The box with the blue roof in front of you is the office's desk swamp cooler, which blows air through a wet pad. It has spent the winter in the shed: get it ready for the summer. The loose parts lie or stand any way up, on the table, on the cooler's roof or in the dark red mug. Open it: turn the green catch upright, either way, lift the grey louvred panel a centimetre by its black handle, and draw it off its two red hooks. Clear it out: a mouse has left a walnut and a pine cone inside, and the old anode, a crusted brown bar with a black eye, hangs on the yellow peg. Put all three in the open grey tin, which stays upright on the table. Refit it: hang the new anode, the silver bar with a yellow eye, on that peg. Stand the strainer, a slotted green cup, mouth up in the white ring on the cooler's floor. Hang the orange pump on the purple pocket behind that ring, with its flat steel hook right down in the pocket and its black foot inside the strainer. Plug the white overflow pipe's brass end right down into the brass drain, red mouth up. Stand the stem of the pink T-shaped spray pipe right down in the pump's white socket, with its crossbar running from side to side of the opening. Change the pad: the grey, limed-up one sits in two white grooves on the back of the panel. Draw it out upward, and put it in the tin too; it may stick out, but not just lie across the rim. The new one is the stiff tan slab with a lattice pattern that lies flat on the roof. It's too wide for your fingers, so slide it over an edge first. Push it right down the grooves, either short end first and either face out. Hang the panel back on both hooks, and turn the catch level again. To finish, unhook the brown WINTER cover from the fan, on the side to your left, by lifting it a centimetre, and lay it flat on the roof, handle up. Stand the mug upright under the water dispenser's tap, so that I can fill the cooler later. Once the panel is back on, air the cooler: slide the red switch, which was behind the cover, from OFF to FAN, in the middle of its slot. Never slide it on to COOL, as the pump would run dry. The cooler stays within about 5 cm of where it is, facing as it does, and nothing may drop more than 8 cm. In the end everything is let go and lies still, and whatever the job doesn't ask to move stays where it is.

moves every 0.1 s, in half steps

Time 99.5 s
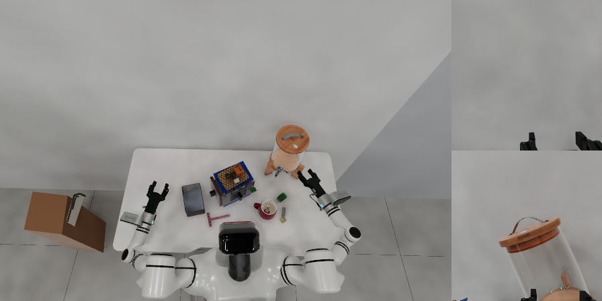C560 R593789393460513591586539532062e589768280 L423795380529489595591473469062e435769281

R489498496488502502461 L506504489493504507500
R478496489476502504461 L513510478484508517500
R467494485470502501473 L517518467477510524500
R467498481464504500493 L520522462474512526500
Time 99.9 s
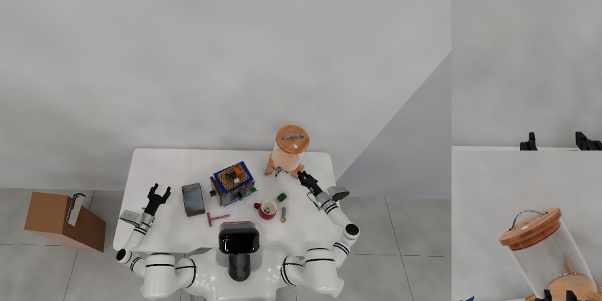C560 R587789391461528588585549522024e588768276 L426796376536503593592480465062e438770274

R459498482464504500500e525488464 L520522460474514528500
R457498483464506500500e537484476 L520522458476514528500
R449502482465506499500 L518522459476514526500e484490448
R441504483465506499500 L520522458476516526500e473486448
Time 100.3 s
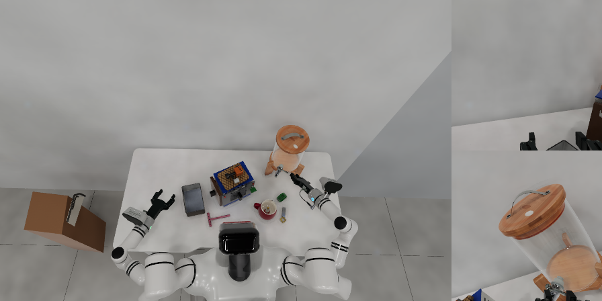C560 R578789387465550579583556502024e592766273 L432800369544526586590490458062e439769266

R431508487468508503500 L510518460478516526500
R429508489472508504500 L510518464477516524500
R444508491480506503500e500500528 L510514474484514517500
R444510491486508504500e493502517 L508512476486512516500e471484480
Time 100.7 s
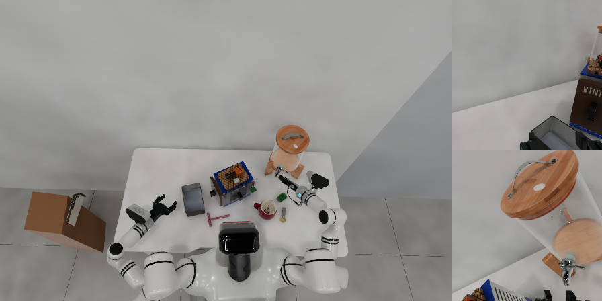C560 R566791385468563571580558485024e591767279 L434803363547543577586496450062e434767261

R441518487485512508500 L512512474484514517500e464482477
R431520485483512511500 L508510472485514519500
R434522482488514514500 L507514470484514517500
R434526480493516517500e457512472 L513514470482518517500
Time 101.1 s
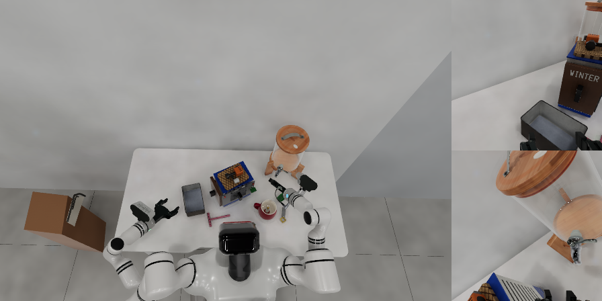C560 R553796382469566568572563471024e582770279 L437805357549557566581499441062e428764258

R444528479493516517500e472506464 L512512474484516515500
R453532473499518520500 L514510471485520519500
R454536465502522528500 L519514465479524520500
R467540457501524534500e467484392 L517514467481524519500
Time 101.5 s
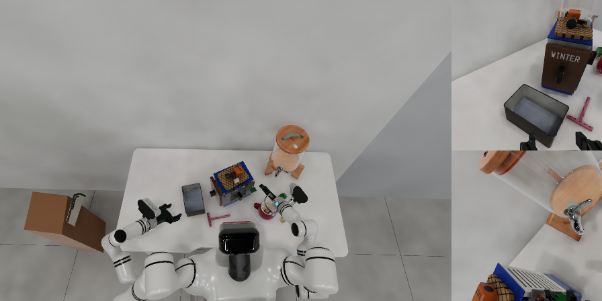C560 R543802376467561572555575462024e573770266 L441808351550571551572499431062e421762261

R481540454503524534500e485472395 L514512471484522517500
R493540455505522532500 L505506483489512510500
R497536458504518528500 L499500496497504505500
R503526469503514520500
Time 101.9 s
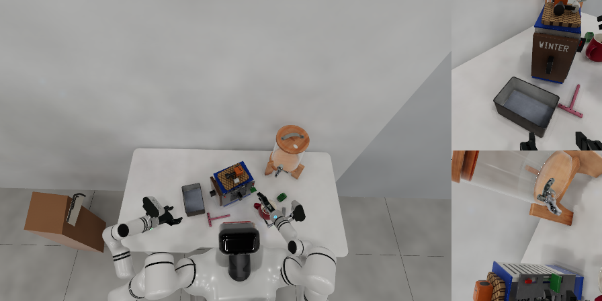C560 R540808369466551579533585460024e573764249 L442809348549576543567499426062e418760263

R498522490502508512500e524490486
R493518507501504506500e523502506
R490514512502500502500
R490510512502500502500
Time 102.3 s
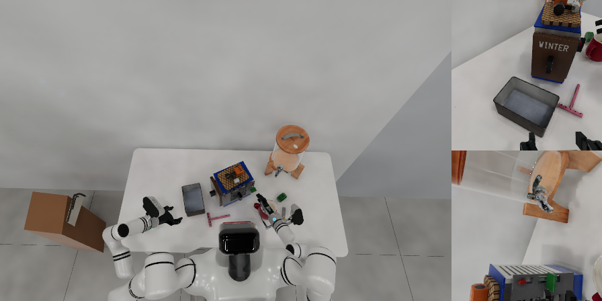C560 R539811369466548581527587460024e576764249 L442809348549576543567499426062e418760263

R493512509500502502500
R491510509501502504500
R491510509e512504512
R493508509501502504500e514504512
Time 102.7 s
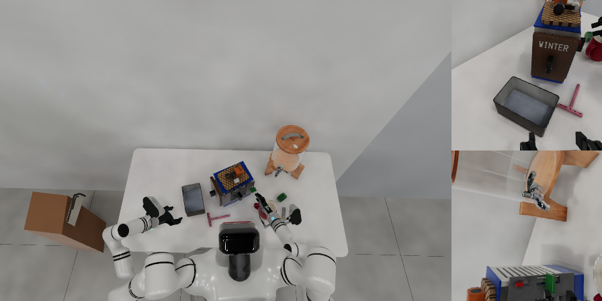C560 R538813371466547581524588459024e576765251 L442809348549576543567499426062e418760263

R497504505
hold
hold
hold
R492510515
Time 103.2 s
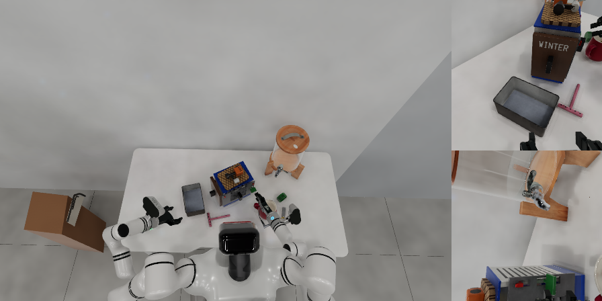C560 R538814372466547581524588459024e577765252 L442809348549576543567499426062e418760263

R488516526500498498500
R490510524
R491508520
R491510520
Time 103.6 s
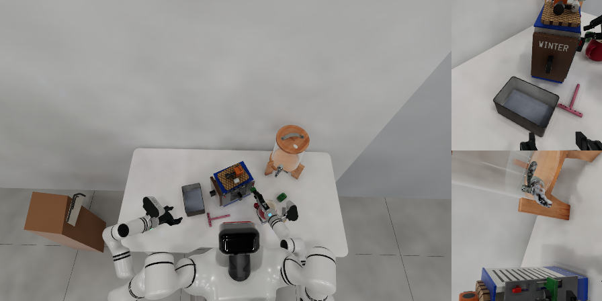C560 R536817376466547581525588459024e576767256 L442809348549576543567499426062e418760263

R491508520
R494506515e509504517
R496506513e511504517
R494506511
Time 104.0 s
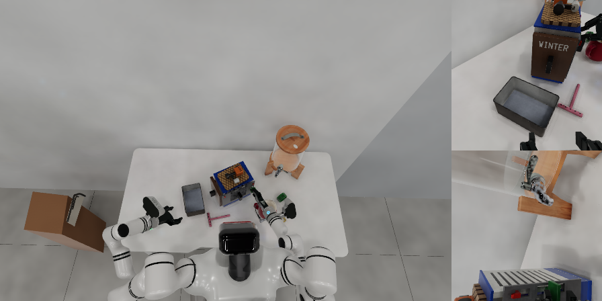C560 R535819379466547581525588459024e576768260 L442809348549576543567499426062e418760263

R494506513
R494504515
R497502509
R499500504
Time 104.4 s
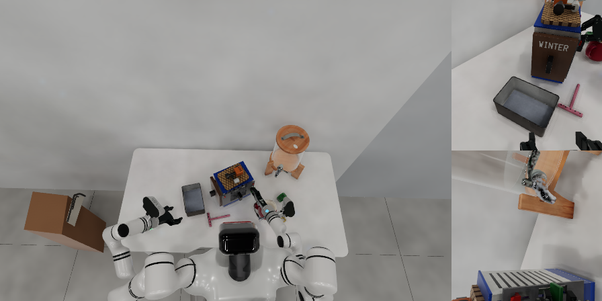C560 R534819381466547581525588460024e576769262 L442809348549576543567499426062e418760263

hold
hold
hold
R500498500506492487490
R500500500512484472490
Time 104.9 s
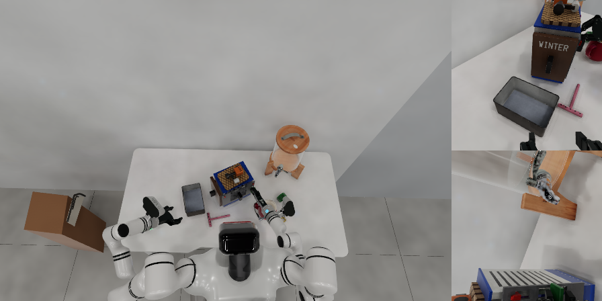C560 R534819381466547581532587463018e577769262 L442809348549576543567499426062e418760263

R500500500524468446493
R500502498530456424500
R500502498533452418500
R498502498533452418500
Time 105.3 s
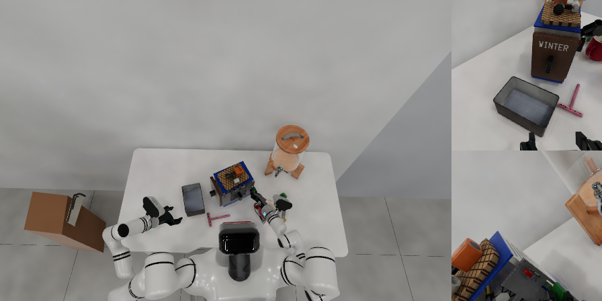C560 R534819381466547581579561498015e582768264 L442809348549576543567499426062e418760263

R498502498535452417500
R498500500535452417500
R498500500529460431500
R498498500524466446500
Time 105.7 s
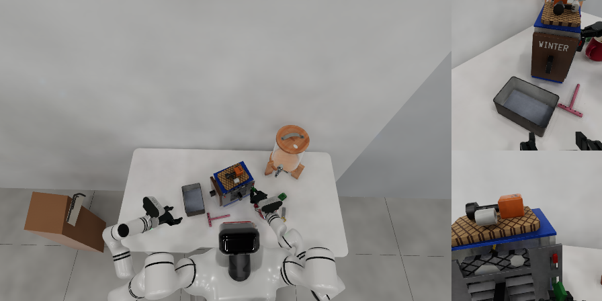C560 R534820381466547582594508534015e587767267 L442809348549576543567499426062e418760263

R498498498512482472500
R496498499503494491500
hold
hold
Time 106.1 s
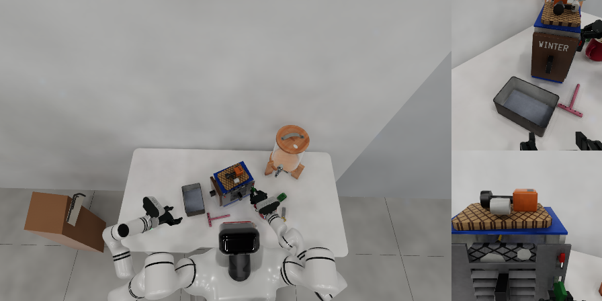C560 R534820381466547581592500539015e589767268 L442809348549576543567499426062e418760263

hold
hold
R498498500500500500494
R498500500500500500494
hold
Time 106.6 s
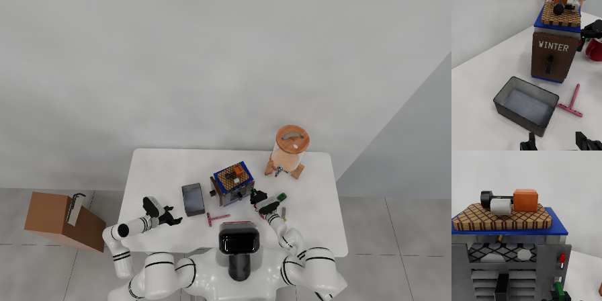C560 R534819381466548581592499539009e589767268 L442809348549576543567499426062e418760263

hold
hold
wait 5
R498500498500500500519
R498500498500500500519
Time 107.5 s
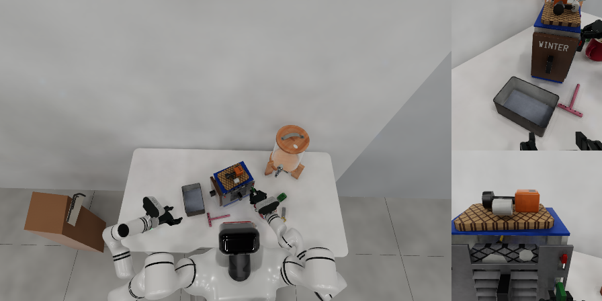C560 R533819381466547581592500539019e589767268 L442809348549576543567499426062e418760263

R502500500500500500512
R506502501
R506502501
R504500501
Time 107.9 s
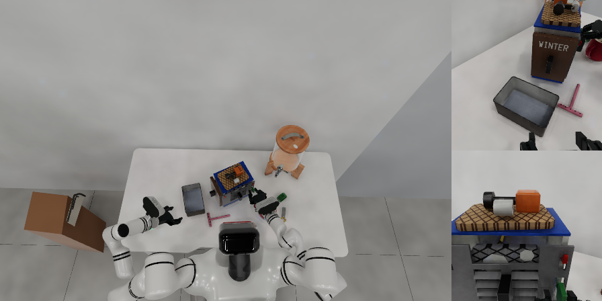C560 R533819381466547581592499539026e589767268 L442809348549576543567499426062e418760263

hold
R516484473498498500500
R528466447496496501500
R530466461486486502500
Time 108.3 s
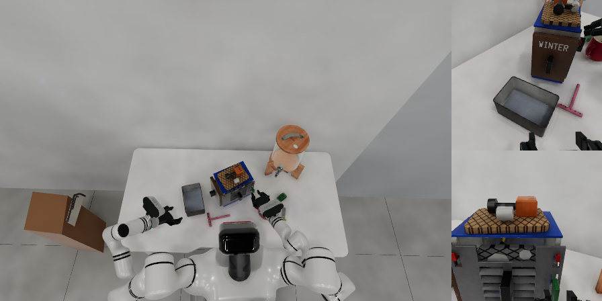C560 R536815375463549579591502541026e597761268 L442809348549576543567499426062e418760263

R524472486476474504500
R521470503480466503500
R519472503483464505500
R521488495496468513500
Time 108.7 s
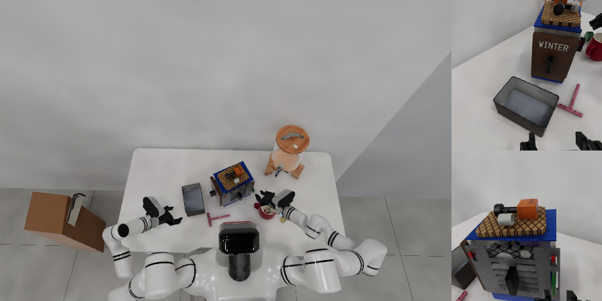C560 R540810373444556561579515559026e620742287 L442809348549576543567499426062e418760263

R523498492509470519500
R502522473520484521500
R483524472529498520500
R452526465527514516500
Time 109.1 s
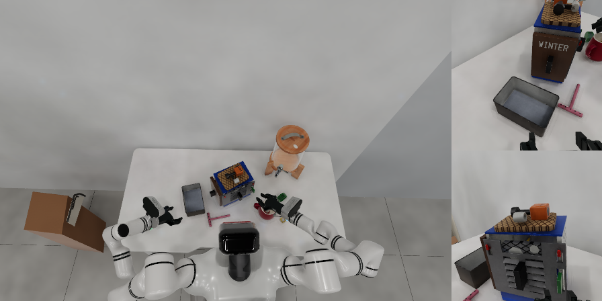C560 R539813369433538564572512568026e616746283 L442809348549576543567499426062e418760263

R442520477523526506500
R428510481516534501500
R431506487514536498500
R456500493506524501500e404538434
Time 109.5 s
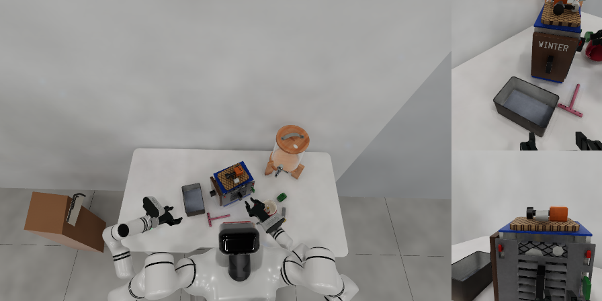C560 R526816366448529580584502554026e594763262 L442809348549576543567499426062e418760263

R464504506504518501500
R464508514504516499500
R457506513504516499500
R477506510504512499500
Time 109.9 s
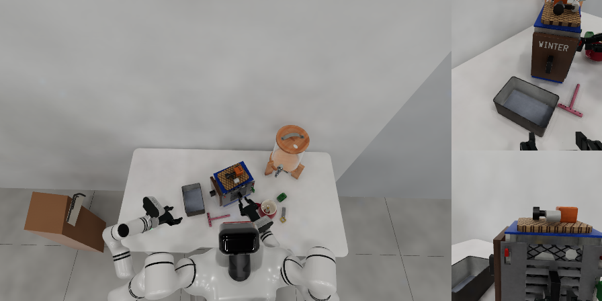C560 R519817368457527586589499545026e579767257 L442809348549576543567499426062e418760263

R486506512
R493506517
R491502518e504508524
R490504516e505506521
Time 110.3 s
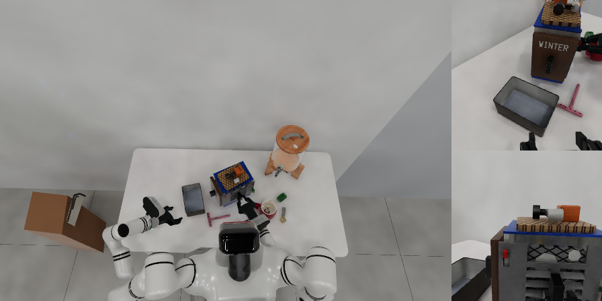C560 R518818371459526587590499543026e576768260 L442809348549576543567499426062e418760263

R490504512
R490502514
R492502513
R494504511
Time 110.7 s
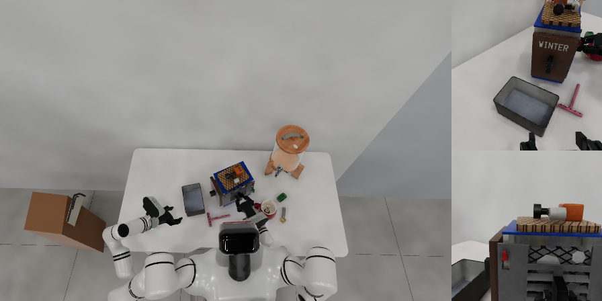C560 R516819374458526587590499543026e575769262 L442809348549576543567499426062e418760263

R497502507
R498500502
hold
hold
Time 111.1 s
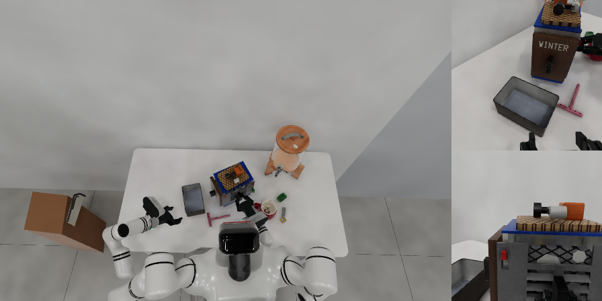C560 R516819374458526587590499543026e575769263 L442809348549576543567499426062e418760263

R498500500500500500475
R498500500500500500475
R498500500500500500486
R498500500500500500487
R500500500500500500487
R500500500500500500487
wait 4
R501488496
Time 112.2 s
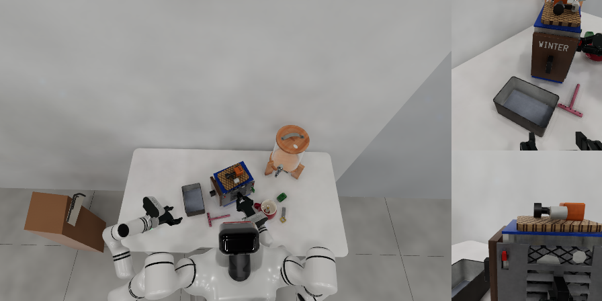C560 R516819374458527587590500543014e575769262 L442809348549576543567499426062e418760263

R505476491
R514478471
R523488456
R526470449
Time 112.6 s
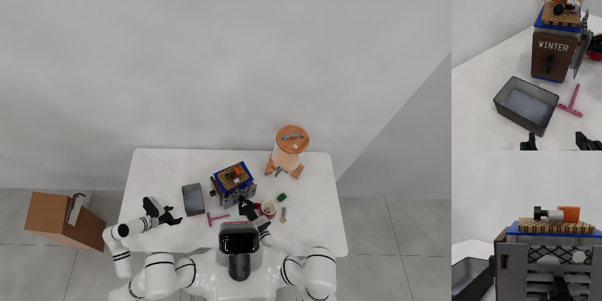C560 R519816367458527587590499544014e579766256 L442809348549576543567499426062e418760263

R525434452
R534412470496498501490e544460444
R548416484487496496490e550460458
R562444498481496495490
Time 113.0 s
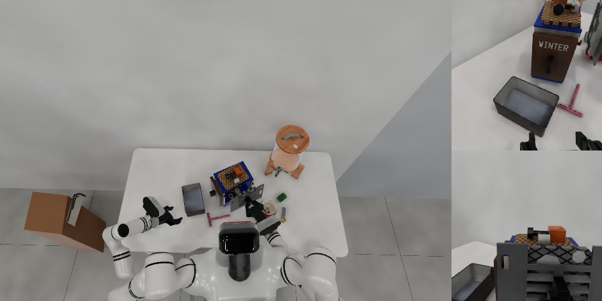C560 R527801362457533584589501545014e588759247 L442809348549576543567499426062e418760263

R569480501477494494490
R567502503478494489490
R565496504480494489490
R567496501476494490490
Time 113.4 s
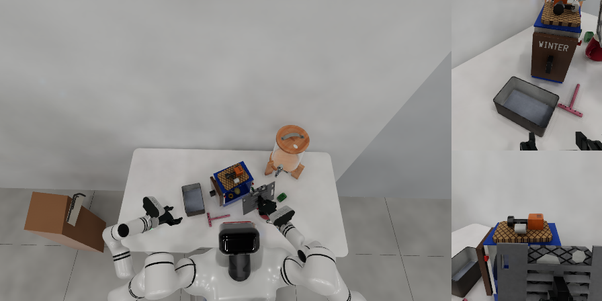C560 R541802362457551575588504548014e601754251 L442809348549576543567499426062e418760263

R563496502478496489490
R559498501480496489490
R564504496476496490490
R558502497480498489490
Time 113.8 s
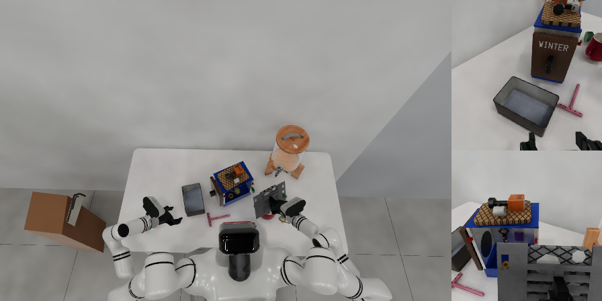C560 R555804361460566564588506548014e615746261 L442809348549576543567499426062e418760263

R558502497480498489490e541464540
R561508490474498490490e540460546
R556508495478500489490
R556510493478502489490
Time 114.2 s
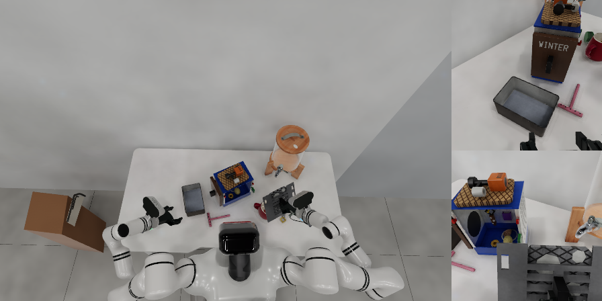C560 R566806359465579551588508547014e622738269 L442809348549576543567499426062e418760263

R559514489474502488490
R556510493480502487490
R551510492480502489490
R558518485474504488490
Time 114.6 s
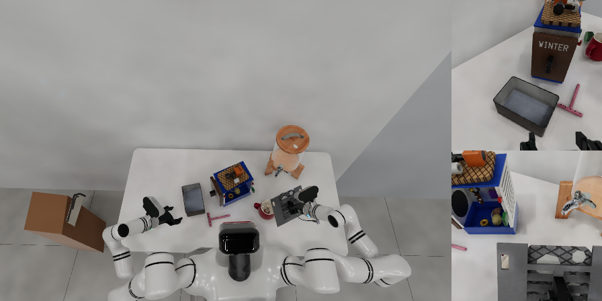C560 R578810356473589537589509544014e626731278 L442809348549576543567499426062e418760263

R551516490480502489490
R547516489480502489490
R556524481471504486490
R548518486478504487490
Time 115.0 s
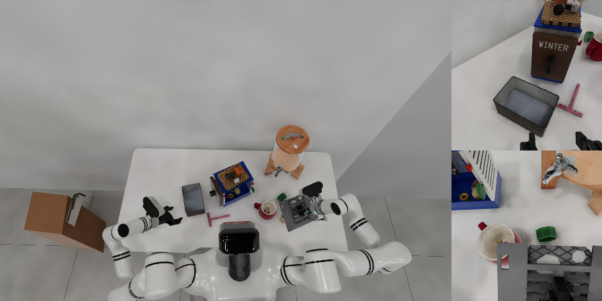C560 R589814352482596521591508540014e627727286 L442809348549576543567499426062e418760263

R543516489480504489490e494500537
R552526482474506488490
R542522485478504489490
R539522488480504489490
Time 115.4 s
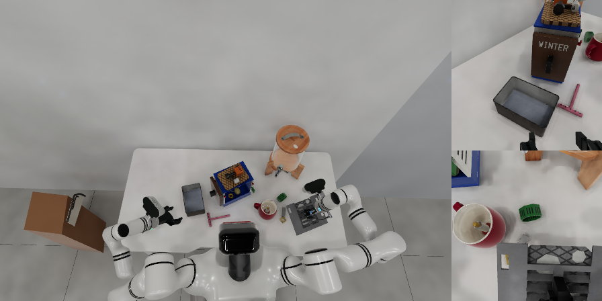C560 R599819349491599506593506536014e626727295 L442809348549576543567499426062e418760263

R548530484474504488490
R543524487478504489490
R539524492480504489490
R549532488475502486490
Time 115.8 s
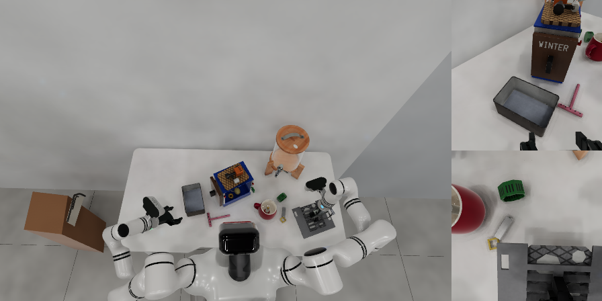C560 R608825346500599490594504533014e622729304 L442809348549576543567499426062e418760263

R543526487478504487490
R526528496485502492490
R520534497489500494490
R519534495489502494490
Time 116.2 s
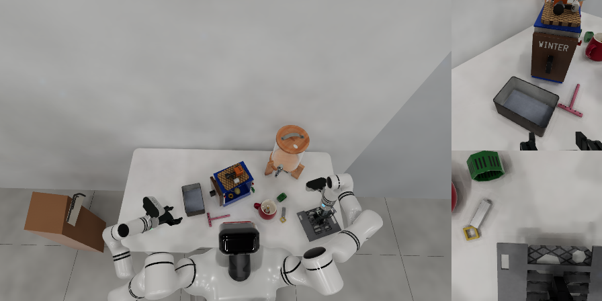C560 R615831344505597478595502531014e616732312 L442809348549576543567499426062e418760263

R516528497491502493490
R510520500495502495490
R504516499
R502516500
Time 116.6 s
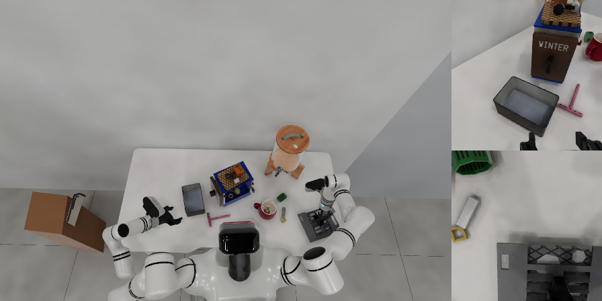C560 R616835344508597475595500530014e612734315 L442809348549576543567499426062e418760263

R500516500
R500514500
R500514500
R502514500
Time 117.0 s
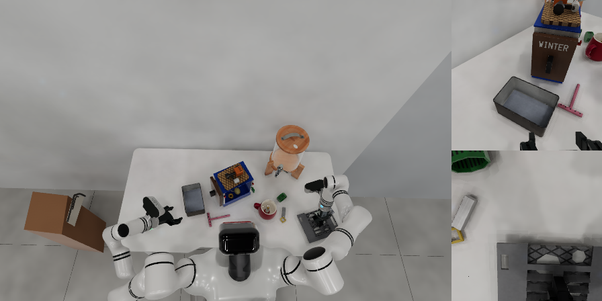C560 R616838344508597475595500530014e610736316 L442809348549576543567499426062e418760263

R500510500
hold
hold
hold
hold
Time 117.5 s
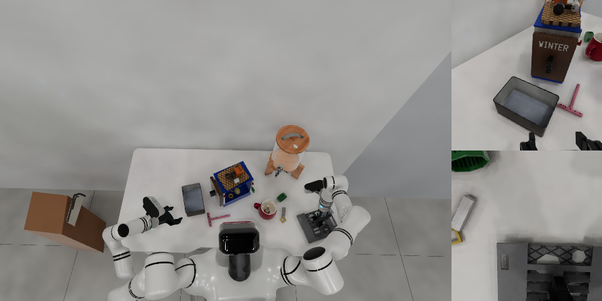C560 R616839344508597475595500530014e610737316 L442809348549576543567499426062e418760263

R502500500500500500517
R502500500500500500517
R500500500500500500514
hold
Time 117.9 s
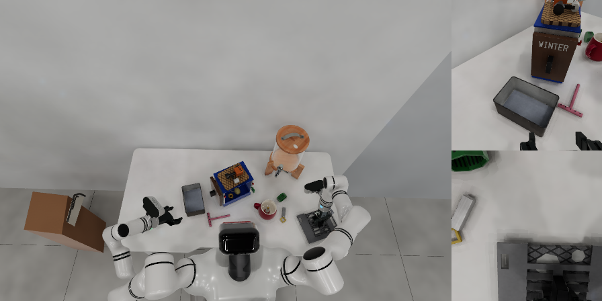C560 R616839344508597475595500530029e610736316 L442809348549576543567499426062e418760263

hold
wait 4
R491470507
R484440517502498500500
R463442522509494503500
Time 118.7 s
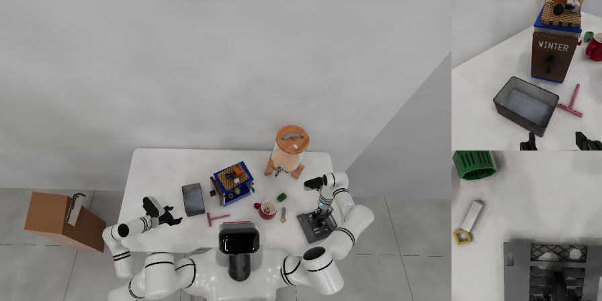C560 R614832346508597477595500531030e612733316 L442809348549576543567499426062e418760263

R444458519514492502500
R437470510515492504500
R439476510515492504500
R437480510515492504500
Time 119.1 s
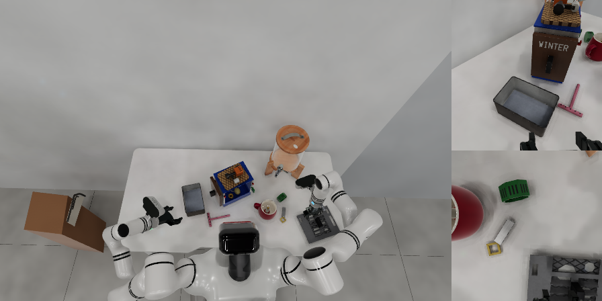C560 R601826349507599487594498535030e616731312 L442809348549576543567499426062e418760263

R431480511515492504500
R431482513515492504500
R431484513517492505500
R429484511517494507500
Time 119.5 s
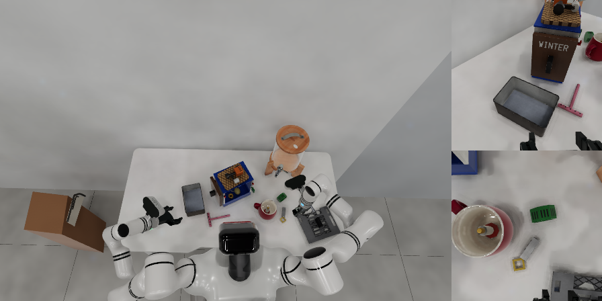C560 R587822352504600499592496538030e616732311 L442809348549576543567499426062e418760263

R427486510515494508500
R427488514517494507500e487526496
R425488514517494507500e485530496
R427490512517496507500
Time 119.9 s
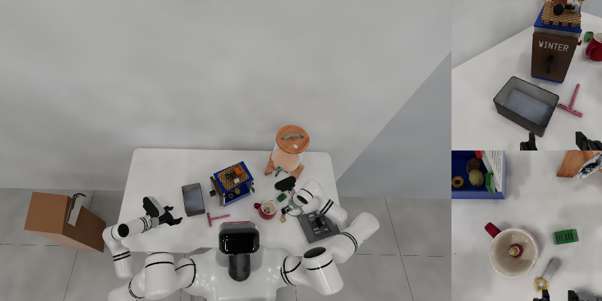C560 R572820355499599512591496541030e614736310 L442809348549576543567499426062e418760263

R427490514518496509500
R427492514518494509500
R428496516518496509500
R424498516518498509500
